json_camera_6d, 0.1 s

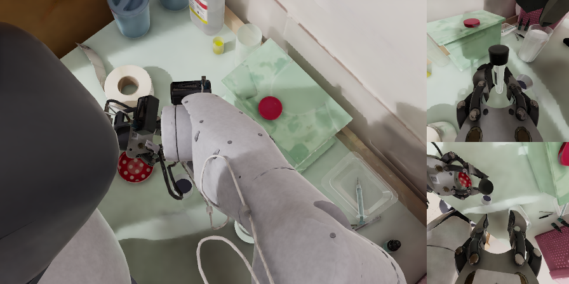R -16 31 960, 0 18 98, 100 -8 1, 44. L -56 9 1058, 97 15 20, -8 94 -33, 20. Camera 1105, 0 -30 -95
{"right": {"position": [-0.016, 0.031, 0.960], "rotation": [-0.077, -0.981, 0.177, 0.997, -0.076, 0.010], "gripper": 0.044}, "left": {"position": [-0.056, 0.009, 1.058], "rotation": [0.238, -0.303, -0.923, -0.075, 0.941, -0.329], "gripper": 0.020}}

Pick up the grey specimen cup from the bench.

{"right": {"position": [-0.017, 0.044, 0.967], "rotation": [-0.499, -0.851, 0.163, 0.866, -0.486, 0.115], "gripper": 0.062}, "left": {"position": [-0.106, -0.032, 1.069], "rotation": [0.454, -0.280, -0.846, -0.021, 0.946, -0.324], "gripper": 0.000}}
